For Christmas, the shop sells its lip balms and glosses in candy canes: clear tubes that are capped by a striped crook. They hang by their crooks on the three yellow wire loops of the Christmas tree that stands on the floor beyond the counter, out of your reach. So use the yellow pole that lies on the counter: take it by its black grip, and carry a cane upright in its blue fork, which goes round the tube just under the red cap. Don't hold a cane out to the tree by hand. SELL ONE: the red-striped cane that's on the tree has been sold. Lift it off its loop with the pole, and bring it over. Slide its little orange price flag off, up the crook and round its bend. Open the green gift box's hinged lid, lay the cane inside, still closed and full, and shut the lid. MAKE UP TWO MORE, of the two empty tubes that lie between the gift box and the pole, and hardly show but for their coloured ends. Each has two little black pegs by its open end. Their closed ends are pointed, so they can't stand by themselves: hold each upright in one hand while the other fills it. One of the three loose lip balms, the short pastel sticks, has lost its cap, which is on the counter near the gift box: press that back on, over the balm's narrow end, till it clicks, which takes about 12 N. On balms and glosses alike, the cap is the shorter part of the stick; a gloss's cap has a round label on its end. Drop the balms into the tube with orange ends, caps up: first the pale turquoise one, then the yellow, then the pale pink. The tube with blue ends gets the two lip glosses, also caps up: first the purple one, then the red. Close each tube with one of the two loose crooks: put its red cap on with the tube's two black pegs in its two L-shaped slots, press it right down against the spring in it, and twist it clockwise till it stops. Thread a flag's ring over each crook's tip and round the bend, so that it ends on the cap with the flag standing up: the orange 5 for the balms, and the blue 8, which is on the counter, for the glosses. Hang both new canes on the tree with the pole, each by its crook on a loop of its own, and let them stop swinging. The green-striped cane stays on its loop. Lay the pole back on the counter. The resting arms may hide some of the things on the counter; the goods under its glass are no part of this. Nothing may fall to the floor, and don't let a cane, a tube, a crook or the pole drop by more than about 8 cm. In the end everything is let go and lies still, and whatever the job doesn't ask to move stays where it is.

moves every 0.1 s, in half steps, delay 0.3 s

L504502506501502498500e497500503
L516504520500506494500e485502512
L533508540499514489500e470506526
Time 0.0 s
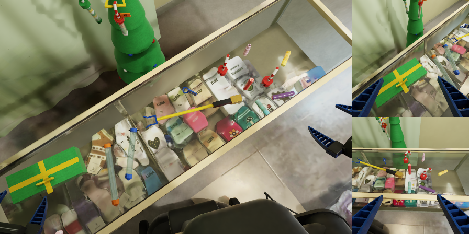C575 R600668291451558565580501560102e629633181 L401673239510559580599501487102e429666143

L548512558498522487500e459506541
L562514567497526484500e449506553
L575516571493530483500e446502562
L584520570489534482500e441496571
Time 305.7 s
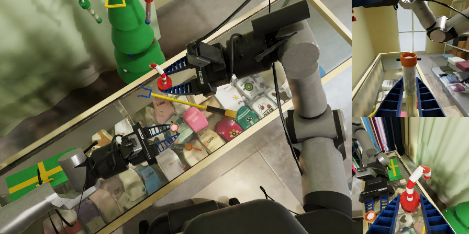C575 R491644306411544487486499599037e586654280 L499674286591500542542499409022e400641213

L479464582502498501490e517500539
L486474554e513498525
L494488523e505498510
L500496506
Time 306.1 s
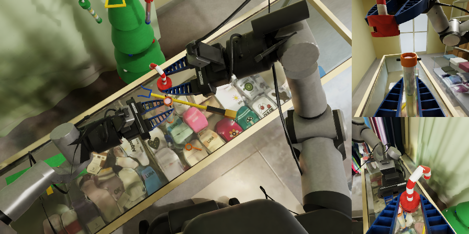C575 R491644306411544487485499599037e586654280 L494667304591500541541500409022e403642219

hold
hold
hold
R500504500
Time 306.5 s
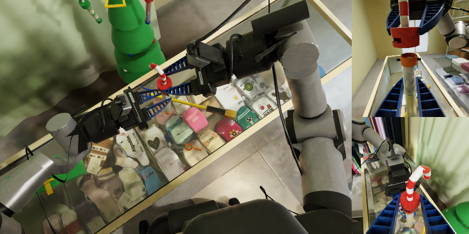C575 R491644306411544487485499599037e586655280 L494666307591500541541500409022e404641222

R500506500
R500506500
R500506500501500498490
R502508501
R502506501
R502508501503500499490
R501508503e511494499
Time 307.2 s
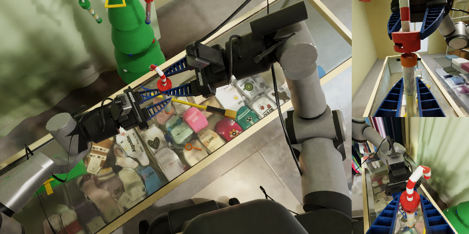C575 R491645305412545487485500599037e586655280 L494666307591500541541500409022e404641222

R499508502503500497490e511494499
R501508503
R502504501
R501504503
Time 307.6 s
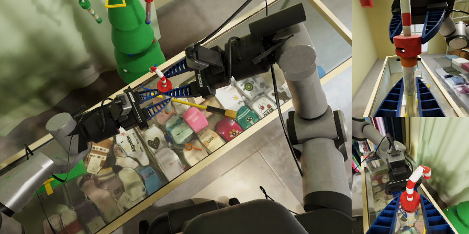C575 R491647305412546487485499599037e587655280 L494666307591500541541500409022e404641222

R501506503
R501506503
R501506503
R499506502
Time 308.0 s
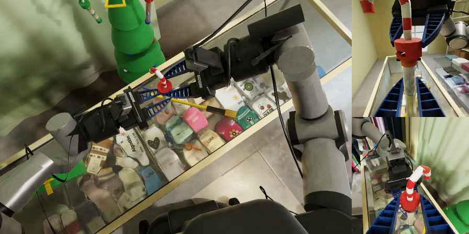C575 R491648305412547487485499599037e587655280 L494666307591500541541500409022e404641222

R499506502
R499506502
R499506502
R499506502
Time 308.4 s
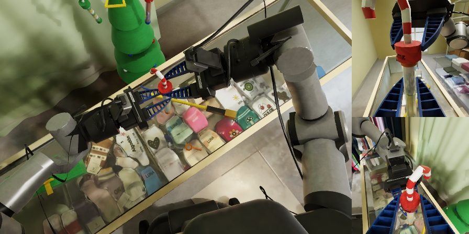C575 R491649305412547487485499599037e588656279 L494666307591500541541501409022e404641222

R499506502
R499504502
R499506502
R499506502
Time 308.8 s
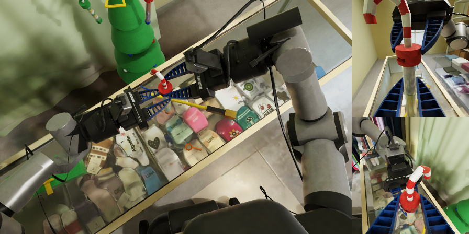C575 R491650305413547487485499599037e588656279 L494666307591500541541501409022e404641222

R499508502
R500508500
R500508500
R500510500
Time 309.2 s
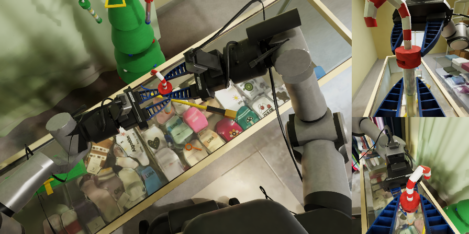C575 R491651306412546487485499599037e588657279 L494666307591500542542501409022e404641222

R500510500
R500510500
R500506500
R500506500
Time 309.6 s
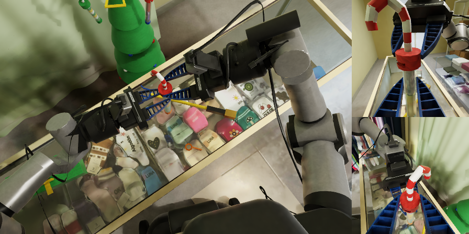C575 R491652306412546488485499599037e588658278 L494666307591500542542501409022e404641222

R500506500
R500506500
R500506500
R500504500
R502504501
R502506501
R502506501 L498498499
R502506501
R502506501498504499490 L498498499498496499490
R502506501498506499490 L498498499498494499490e495480496
R504506501500510500490 L500496500500490500490e494482494
R504506501501514498490 L500496500499488502490
R504506499501514498490 L501496498500488500490
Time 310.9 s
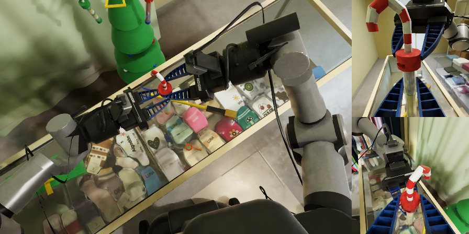C575 R491652305412546489487499599037e589659277 L493666307590500544544500410022e403641221

R503506499501514498490 L501496498501486498490
R503506499501514498490 L501496498501486498490
R503506499501512498490 L501496498501488498490
R503506499500512500490 L501496498500488500490
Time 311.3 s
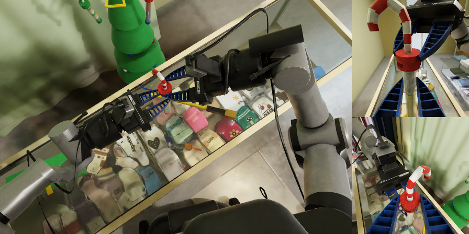C575 R491652306411546499498499600037e591661276 L493666307585501553553500415022e402641218

R504506501500514500490 L499496497500486500490
R504504499499514497490 L501496498501486498490
R504504499501514498490 L501496498501488498490
R502506501501514498490 L501498498501488498490
